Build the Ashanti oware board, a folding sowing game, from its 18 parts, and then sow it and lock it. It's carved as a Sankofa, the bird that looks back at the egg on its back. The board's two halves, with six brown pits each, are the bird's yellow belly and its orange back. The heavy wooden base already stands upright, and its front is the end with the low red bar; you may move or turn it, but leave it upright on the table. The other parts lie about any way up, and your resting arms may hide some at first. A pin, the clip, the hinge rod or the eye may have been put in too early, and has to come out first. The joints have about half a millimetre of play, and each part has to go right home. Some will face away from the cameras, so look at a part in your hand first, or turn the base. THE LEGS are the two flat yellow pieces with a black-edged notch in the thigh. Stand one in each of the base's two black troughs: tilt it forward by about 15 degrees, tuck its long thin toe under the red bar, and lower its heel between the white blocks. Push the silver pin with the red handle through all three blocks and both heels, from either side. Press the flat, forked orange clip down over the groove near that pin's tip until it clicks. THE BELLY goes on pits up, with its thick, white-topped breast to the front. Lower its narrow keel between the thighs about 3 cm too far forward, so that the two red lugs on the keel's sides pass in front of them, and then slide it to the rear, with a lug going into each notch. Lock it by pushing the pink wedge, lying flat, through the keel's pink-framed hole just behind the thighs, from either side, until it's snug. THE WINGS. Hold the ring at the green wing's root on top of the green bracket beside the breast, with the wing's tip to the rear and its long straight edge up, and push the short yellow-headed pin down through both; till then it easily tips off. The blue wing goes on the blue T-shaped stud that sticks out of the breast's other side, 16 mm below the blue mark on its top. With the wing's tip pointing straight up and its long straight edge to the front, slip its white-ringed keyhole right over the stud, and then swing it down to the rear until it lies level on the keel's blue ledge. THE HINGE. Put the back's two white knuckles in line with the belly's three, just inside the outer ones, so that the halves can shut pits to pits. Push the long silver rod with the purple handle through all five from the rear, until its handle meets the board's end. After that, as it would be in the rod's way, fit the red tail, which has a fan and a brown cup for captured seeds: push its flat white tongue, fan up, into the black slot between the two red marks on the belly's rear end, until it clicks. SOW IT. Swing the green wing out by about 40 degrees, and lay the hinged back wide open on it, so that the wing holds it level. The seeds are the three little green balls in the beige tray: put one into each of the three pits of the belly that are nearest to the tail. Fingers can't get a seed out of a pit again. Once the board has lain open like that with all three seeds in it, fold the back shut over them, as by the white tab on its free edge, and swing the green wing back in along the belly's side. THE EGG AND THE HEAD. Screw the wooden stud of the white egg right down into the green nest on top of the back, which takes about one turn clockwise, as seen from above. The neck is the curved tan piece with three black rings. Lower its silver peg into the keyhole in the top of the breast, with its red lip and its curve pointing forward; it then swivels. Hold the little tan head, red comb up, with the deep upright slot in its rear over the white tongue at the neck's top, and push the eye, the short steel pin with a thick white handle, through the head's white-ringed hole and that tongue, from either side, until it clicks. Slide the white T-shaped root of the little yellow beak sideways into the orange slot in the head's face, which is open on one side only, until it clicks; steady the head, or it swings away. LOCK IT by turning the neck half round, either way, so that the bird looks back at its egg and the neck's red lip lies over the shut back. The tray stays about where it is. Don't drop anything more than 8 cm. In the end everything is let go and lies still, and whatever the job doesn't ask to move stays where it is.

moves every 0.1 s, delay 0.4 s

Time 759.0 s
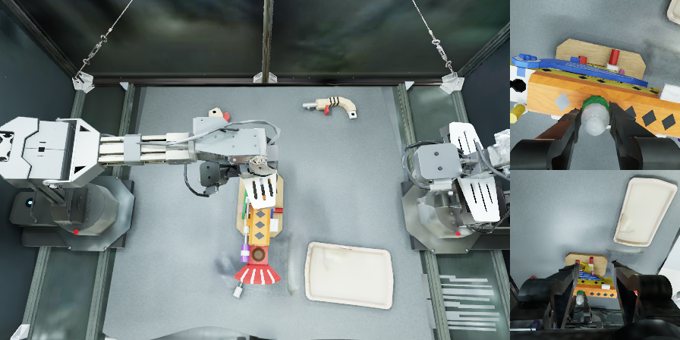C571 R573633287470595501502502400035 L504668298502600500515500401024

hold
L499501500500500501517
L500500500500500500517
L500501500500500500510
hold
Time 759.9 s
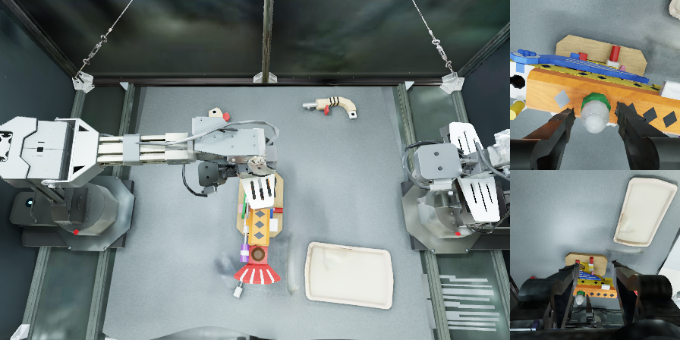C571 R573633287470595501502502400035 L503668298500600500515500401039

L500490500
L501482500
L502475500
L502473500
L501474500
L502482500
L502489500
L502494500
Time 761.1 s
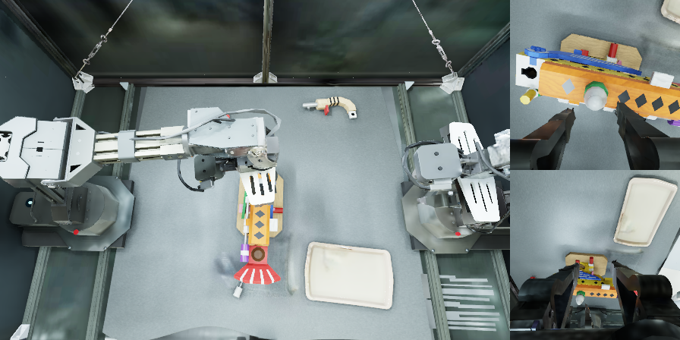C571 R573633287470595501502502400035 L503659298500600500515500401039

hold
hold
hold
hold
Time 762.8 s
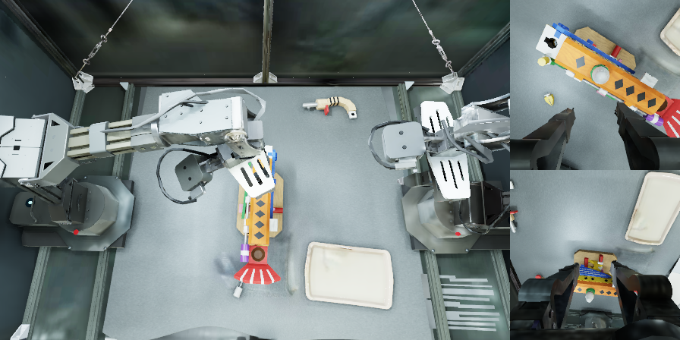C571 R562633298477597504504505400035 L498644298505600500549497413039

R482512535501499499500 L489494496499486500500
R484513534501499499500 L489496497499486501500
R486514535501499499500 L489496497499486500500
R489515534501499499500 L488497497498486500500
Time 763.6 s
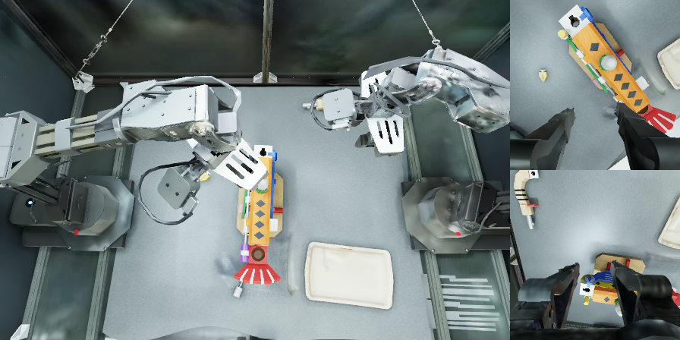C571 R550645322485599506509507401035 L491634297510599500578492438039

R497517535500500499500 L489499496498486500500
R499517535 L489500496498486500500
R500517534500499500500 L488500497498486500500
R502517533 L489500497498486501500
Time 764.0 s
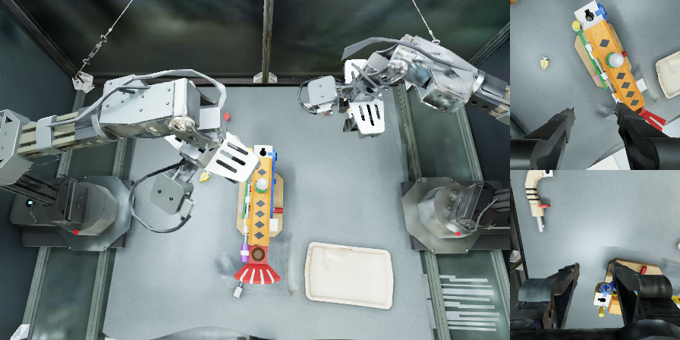C571 R549652333488599505509506401035 L487631297512599500587490451039

R504518534500499500500 L489501497498486501500
R505518533 L489501497498486501500
R506519532500499500500 L489502497498487501500
R508519531 L489502498498486501500
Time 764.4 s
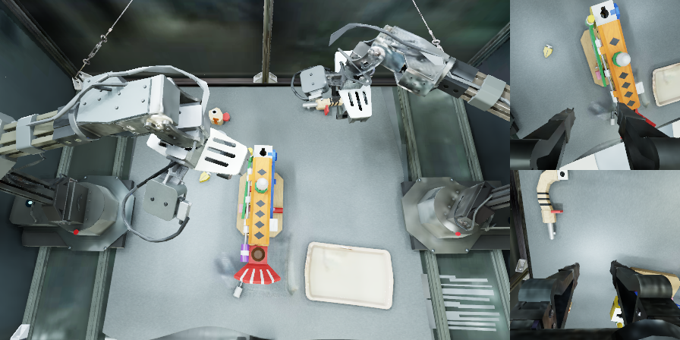C571 R549661345490599504511505401035 L483629297514599500594487469039

R508518531501499500500 L489502498498486501500
R510519530 L489503498497486501500
R511521528500499500500 L489503497497486501500
R512520527 L490503497497486501500
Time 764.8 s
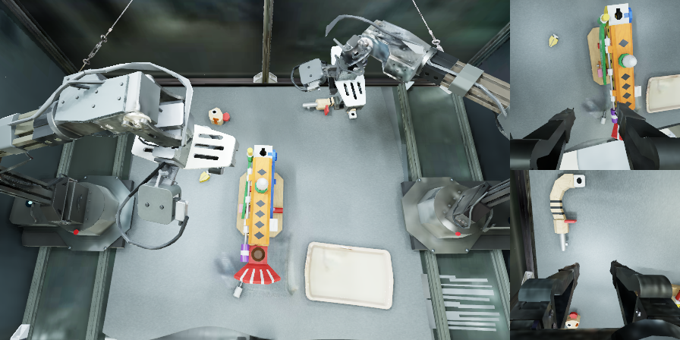C571 R551671356492600503512504401035 L478626296515599500598485486039

R513521526 L489503497497485501500
R514522526500500501500 L487504496497484501500
R512517519 L490505496497487501500
R512517516 L489505497497486501500
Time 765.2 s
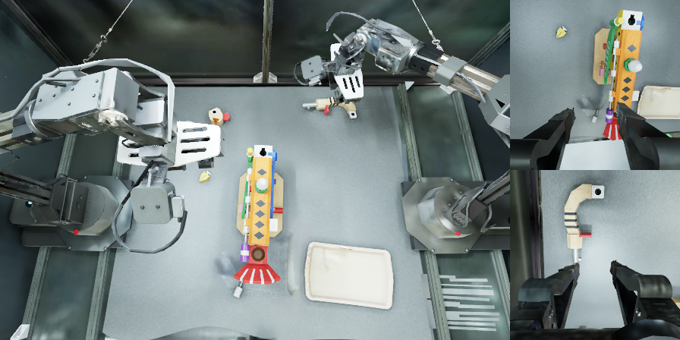C571 R555681365494600501513502401035 L474624296517598500598483505039

R512519516500499500500 L488505497496482501500
R512521513 L486505497496480500500
R512520511 L486505496495480500500
R509514507 L486507496495480500500
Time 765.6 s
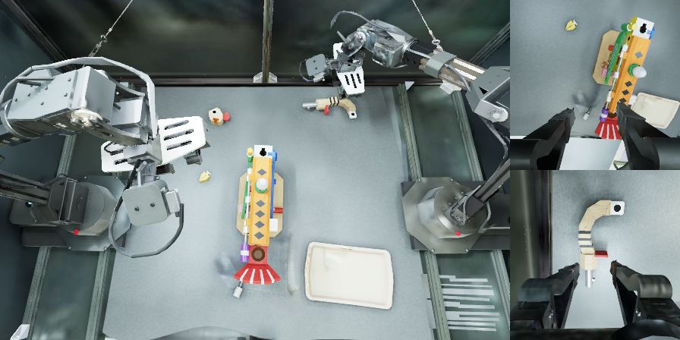C571 R560689374494600501513502401035 L469623295519598500595481524039

R506510503 L486507497495480500500
R503503501 L486507496495480500500
R501498500 L487508496495479501500
R501495499 L487509496494480501500
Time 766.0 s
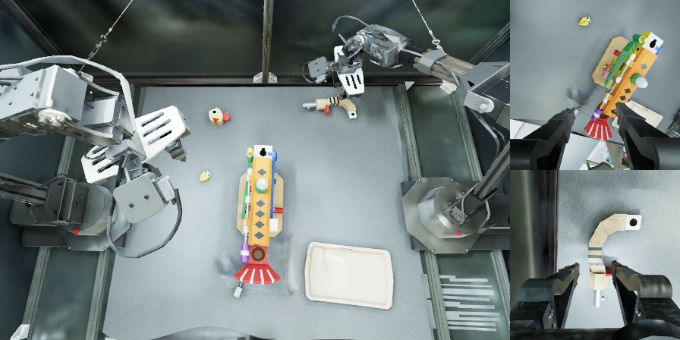C571 R564699378495600500513501401035 L462622294523597500583481552039

R501495499 L488510497494480501500
R501495499 L488511497494480501500
R501494499 L488512497494480501500
R501494499 L488513496494480501500
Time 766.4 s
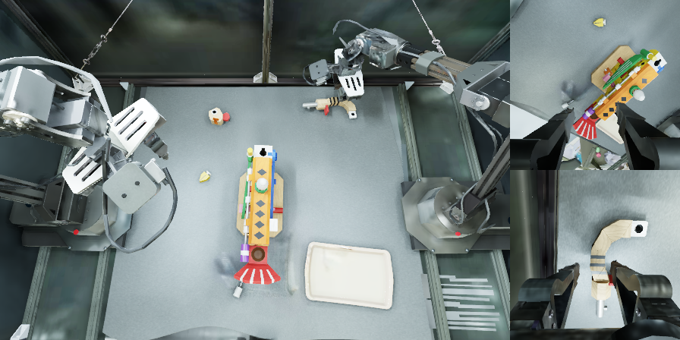C571 R564700378495600500513501401035 L456621293525597500568483571039

R500494500 L489513496494480501500
R500494501 L490515496494480501500
R500496501 L490516497494480501500
L491518498494482501500
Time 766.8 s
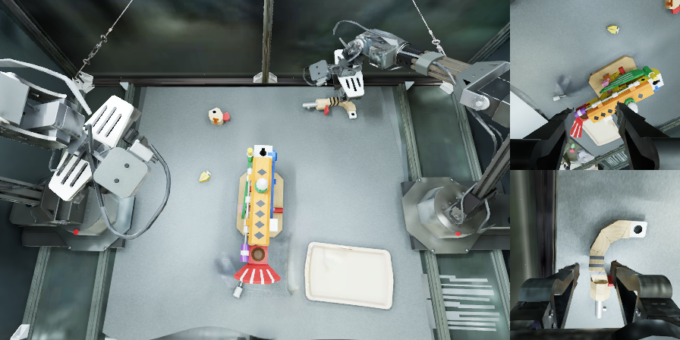C571 R564700378495600500514500401035 L450622292528596499546487588039

L492519498495483501500
L495519498496485502500
L497519498496488502500
L500518499498492503500
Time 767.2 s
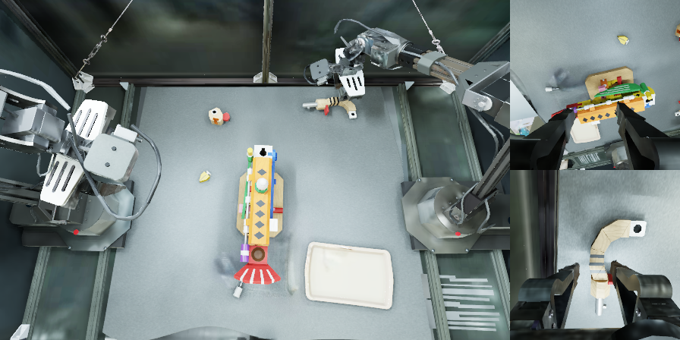C571 R564699378494600501514501401035 L444624291531595499522494597039

L502517500499495503500
L503517500499497503500
L503517500499497503500
L504517500499497503500
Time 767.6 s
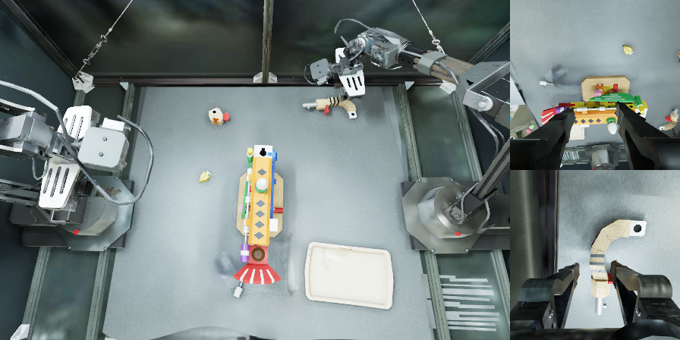C571 R564699378494600501514501401035 L441628290533594499506499600039

L504517500499497503500
L505514500500498503500
L505512500500498504500
L506510500501499504500
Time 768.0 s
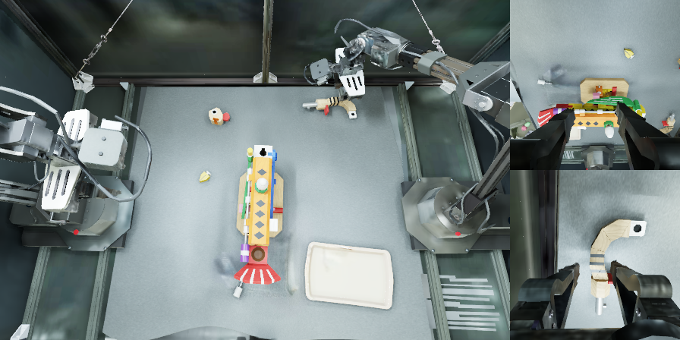C571 R564699378494600501514501401035 L440630290533594498503500600039

L506510501501500504500
L506510500501500504500
L506510500500500504500
L504507500
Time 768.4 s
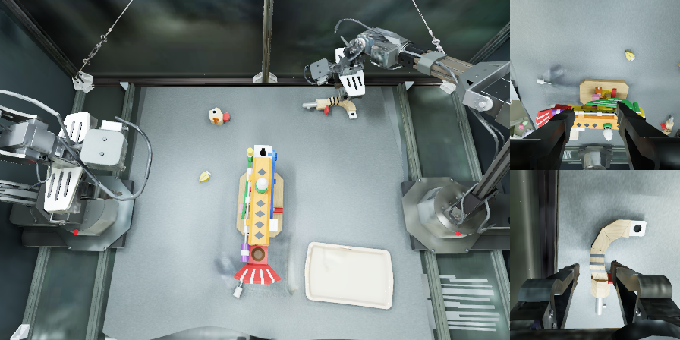C571 R564699378494600501514501401035 L439631290534594498501501600039

L503505500
L501502500
hold
hold
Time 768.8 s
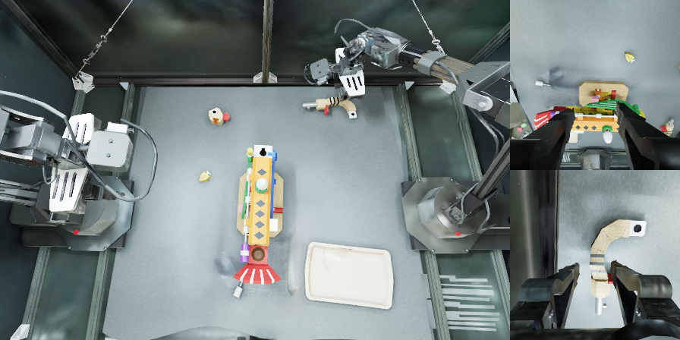C571 R564699378494600501514501401035 L440633290531595499501501600039

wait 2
R499505499499501500500
R499510499
R499515498
R499518498
R500517498
R500515498
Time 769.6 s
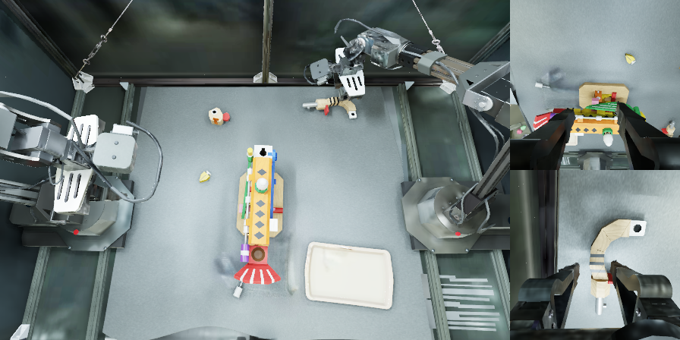C571 R564699378494600501514502401035 L441634290531595499501501600039

R500514498
R500514497
R500514497
R499515498
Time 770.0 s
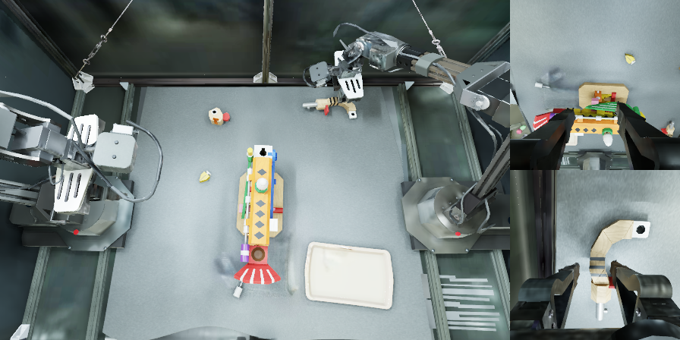C571 R564703378494600501513502401035 L441634290531595499501501600039

R499513498
R500510498
R500508497
R499507497
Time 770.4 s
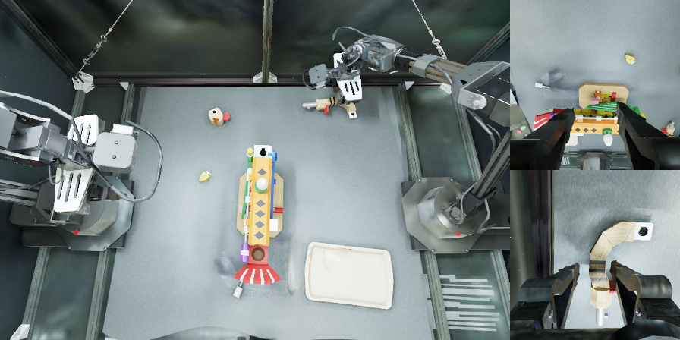C571 R564705378494600501513502401035 L441634290531595499501501600039

R499507497
R500505499
R499503499
R499502499
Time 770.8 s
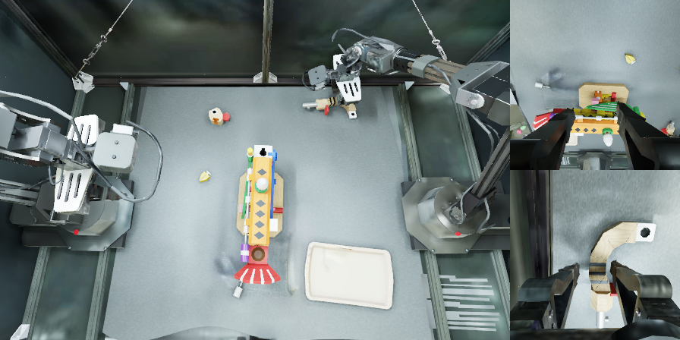C571 R564706378494600501513502401035 L441634290531595499501501600039

hold
hold
hold
hold
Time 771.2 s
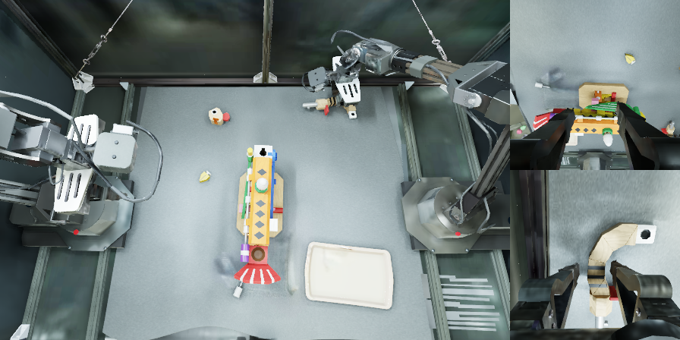C571 R564708378494600500513501401035 L441634290531595499501501600039

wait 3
R500499500500500500465
R500500500500500500465
R500499500500500500478
R501500500500500500481
R500499501500500500481
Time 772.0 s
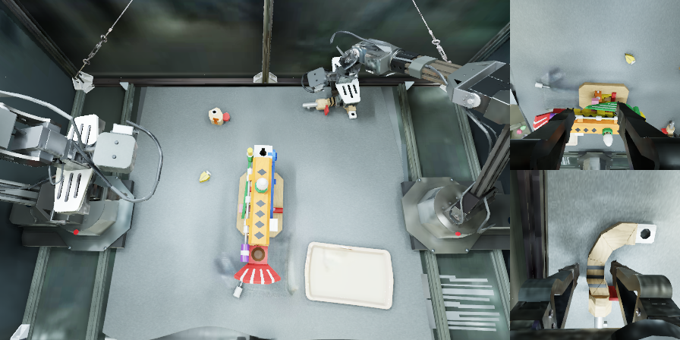C571 R564708377494600500513500401022 L441634290531595499501501600039

R500499500500500500481
R500494501
R500490501
R500485501
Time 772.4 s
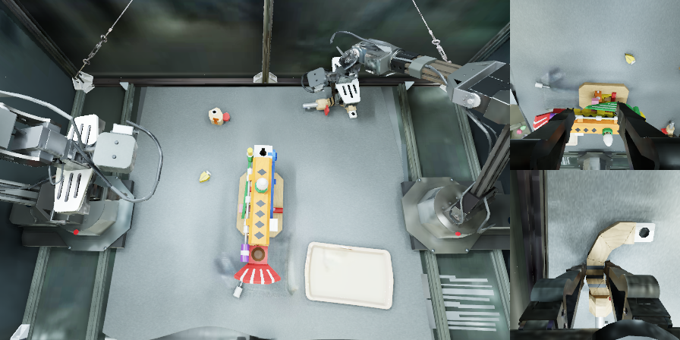C571 R564708377495600499513500401020 L441634290531595499501501600039

R499480502
R498477504
R497476505
R498482505
R498487505
R498491504
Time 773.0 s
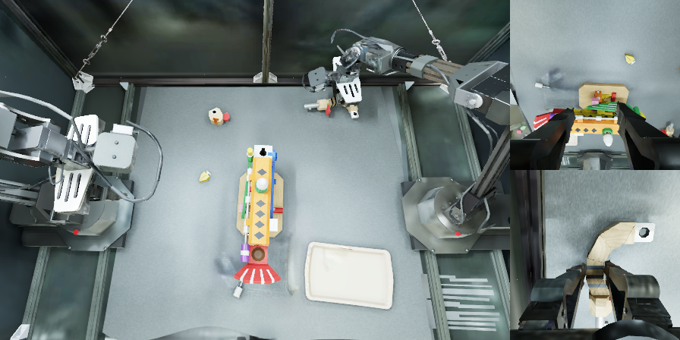C571 R565705376495600498513498401020 L441634290531595499501501600039

R499491504
R498491505
R499493503
R499496502
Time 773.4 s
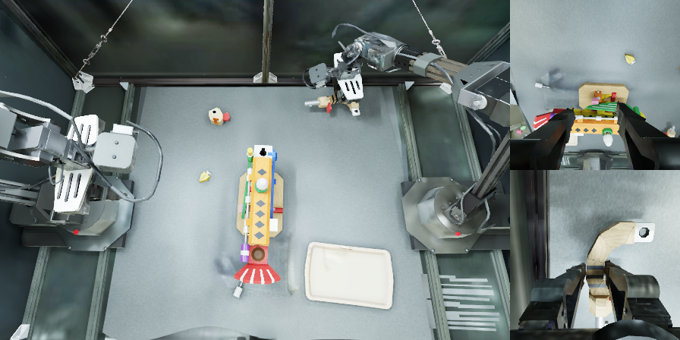C571 R564703376495600498513498401020 L441634290531595499501501600039

R500497501
R501499501
hold
hold
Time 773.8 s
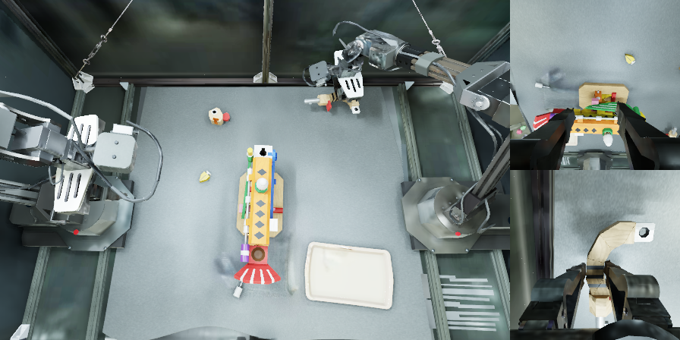C571 R564701377494600500513500401020 L441634290531595499501501600039

hold
R497495497499502502490
R493489496499503503490
R486486491497506506490
R480485486496509507490
R473485480494511510490
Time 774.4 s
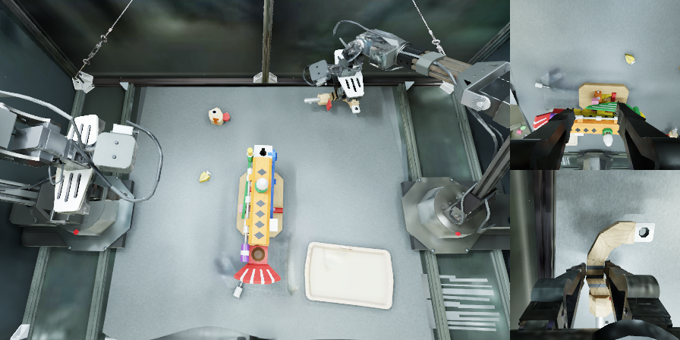C571 R564700377494600499513500401020 L441634290531595499501501600039

R467485475493512512490
R476490482495508508490
R478492479494508508490
R475492476492511509490
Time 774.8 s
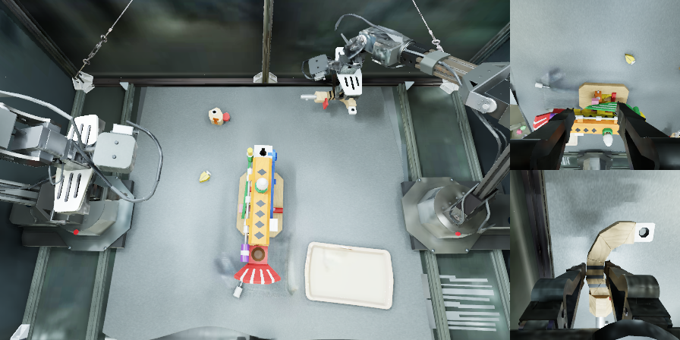C571 R557694373483599496500496400020 L441634290531595499501501600039

R479493479493509508490
R477493477492510508490
R475492474490512509490
R480494478492509507490
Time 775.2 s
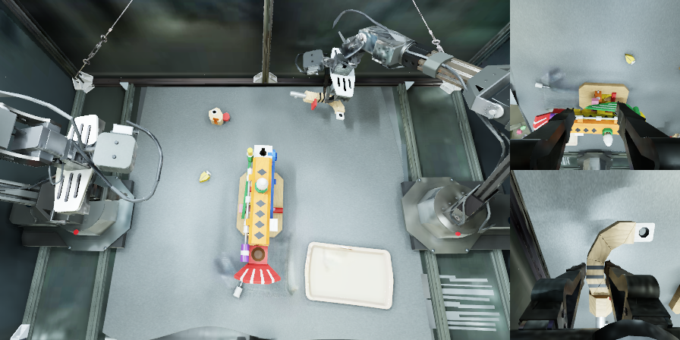C571 R549690368473596493490490401020 L441634290531595499501501600039

R479492477491509508490
R476491474489511509490
R482493480491508507490
R481492478490509507490
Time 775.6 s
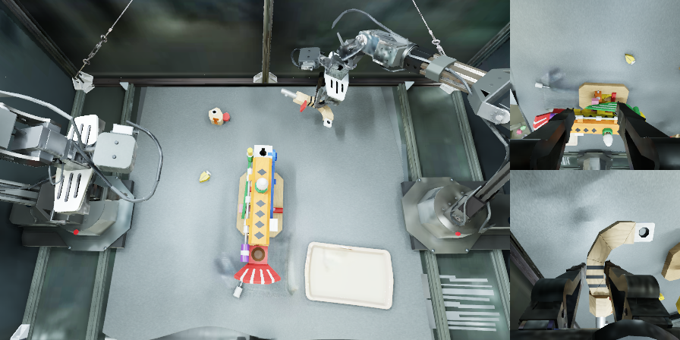C571 R541686361463592489480480404020 L441634290531595499501501600039

R478490476488512508490
R474486472486513510490
R473485471485513510490
R475485471484513509490
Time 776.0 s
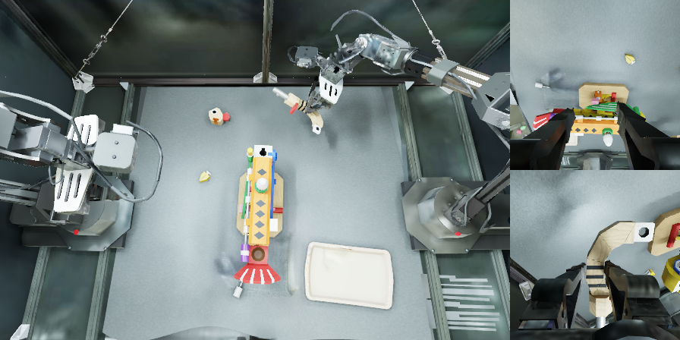C571 R534682355453587484471468410020 L441634290531595499501501600039

R476484472483513509490
R478484474483513508490
R479484474482513508490
R481484476482513508490
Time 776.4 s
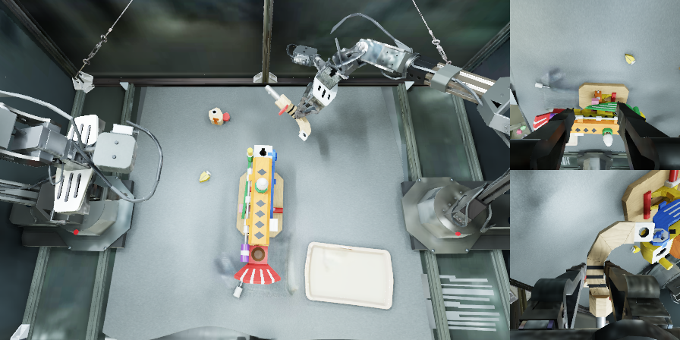C571 R525675347440577480462450423020 L441634290531595499501501600039

R481484476482512507490
R482484478481512507490
R484484479481512506490
R485485480481511506490
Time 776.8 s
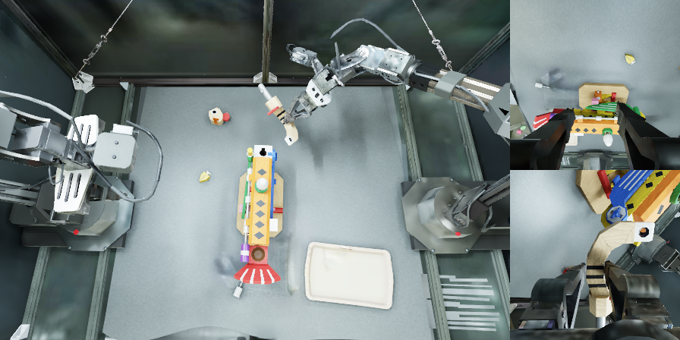C571 R518668339429566476457431442020 L441634290531595499501501600039

R486485481481511506490
R487486482480511505490
R488486483480510505490
R489487484480510504490
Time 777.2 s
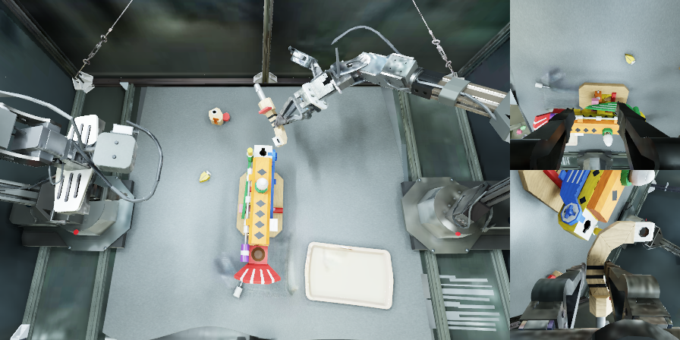C571 R512660333420554474456417465020 L441634290531595499501501600039

R490488485480510504490
R491488486480510504490
R492489487479509504490
R493490488479509503490
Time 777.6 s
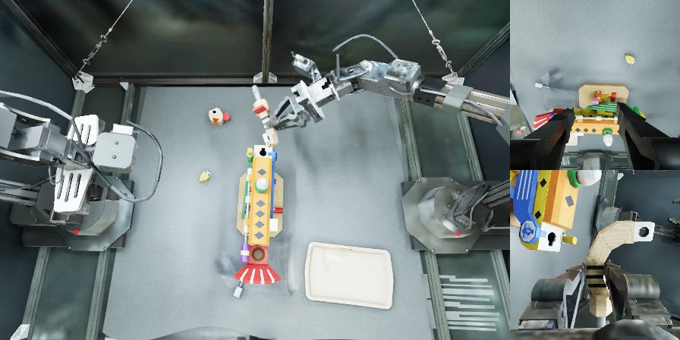C571 R507653328413542474459409492020 L441634290531595499501501600039

R494491489479508503490
R495493489479508503490
R495493490479508502490
R496495491478508502490
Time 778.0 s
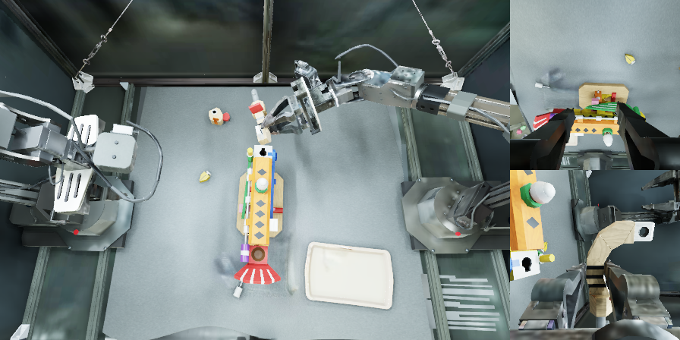C571 R504646324407529476466409522020 L441634290531595499501501600039

R496495492478507502490
R497496493478507502490
R498497494479508501490
R499499494479507501490
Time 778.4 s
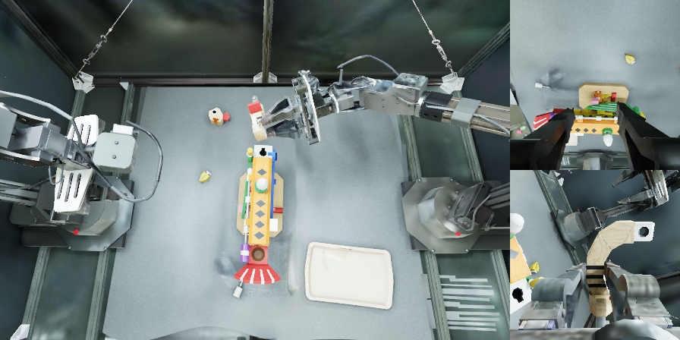C571 R502641321404519480473417548020 L441634290531595499501501600039

R499500495478507501490
R500502496478507501490
R500504497478507501490
R501505497478506501490
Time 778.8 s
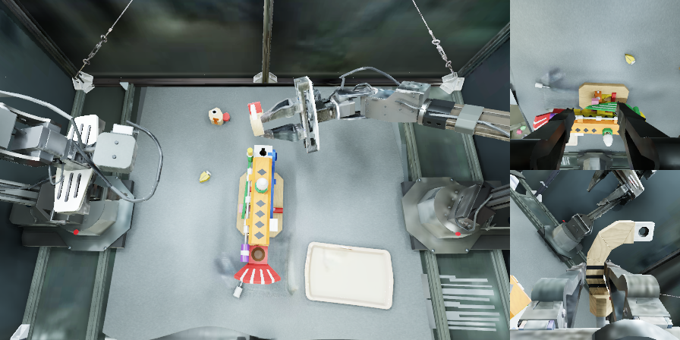C571 R501638320402512484480429568020 L441634290531595499501501600039

R501507498478506500490
R502509498478506500490
R502510499478506500490
R503512498479506500490
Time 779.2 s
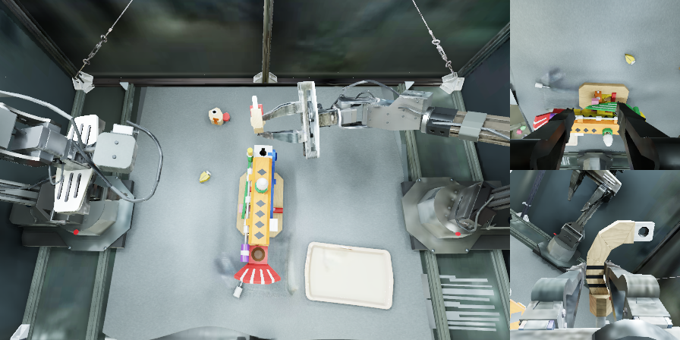C571 R501636320401505491489449585020 L441634290531595499501501600039

R503514499480506500490
R503515499482505500490
R503516500484504499490
R503518500486504499490
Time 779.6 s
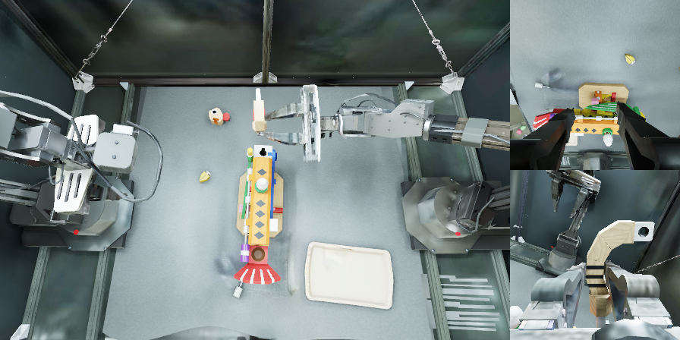C571 R502636320400501498497473596020 L441634290531595499501501600039

R503519500488503499490
R502520498492502499490
R502521498495501498490
R501522498497500498490
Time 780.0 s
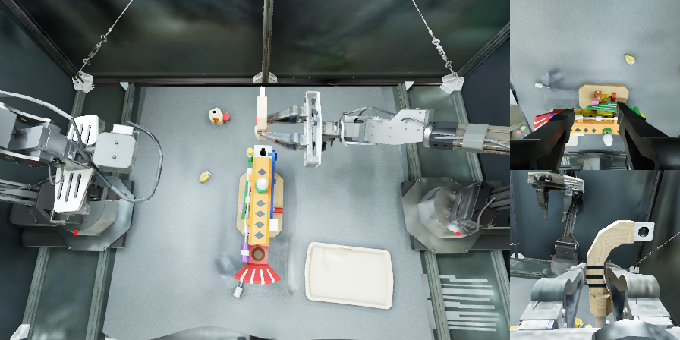C571 R504639321400500505505493600020 L441634290531595499501501600039

R500521497498500498490
R499521498
R499522497499499497490
R499523497499499497490
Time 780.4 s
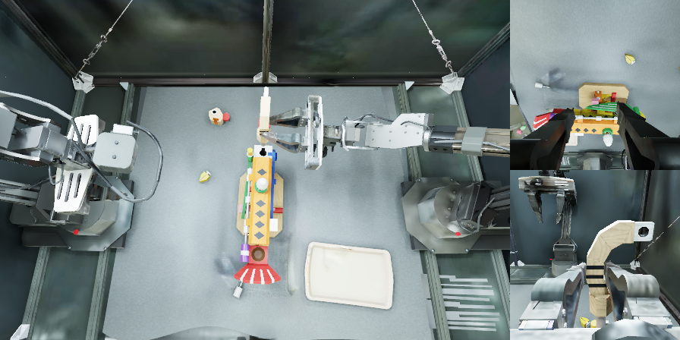C571 R504640321400499507507499600020 L441634290531595499501501600039

R499519497500499497490
R500516498
R500515497
R500515497
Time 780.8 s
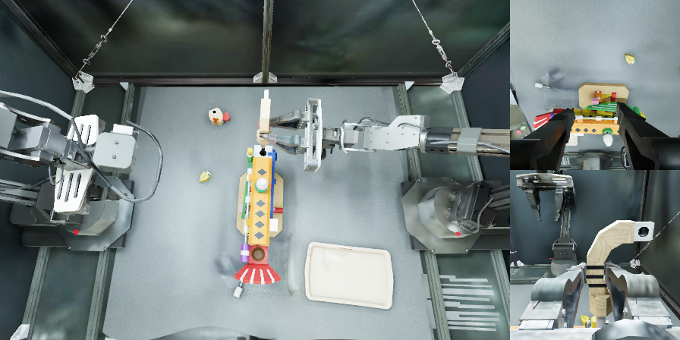C571 R504643321400499507507500600020 L441634290531595499501501600039

R500515497
R499515496500499497490
R500511497
R500507499
R500503500
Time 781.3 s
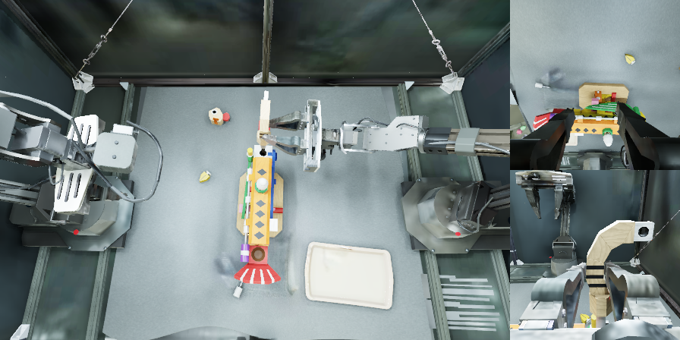C571 R504644321400500507507500600020 L441634290531595499501501600039

hold
hold
hold
R500501500499500501490
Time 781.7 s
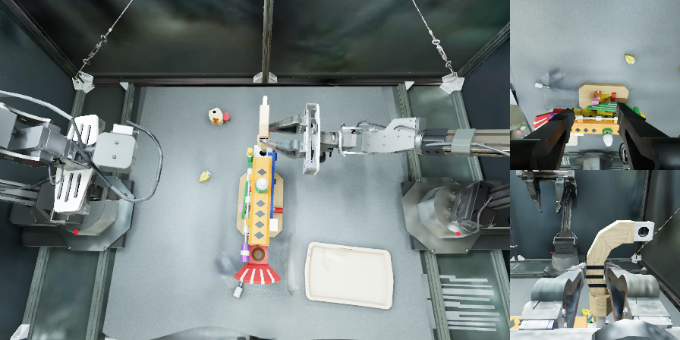C571 R504647321400501507506500600020 L441634290531595499501501600039

hold
R500500499499499502490
hold
hold
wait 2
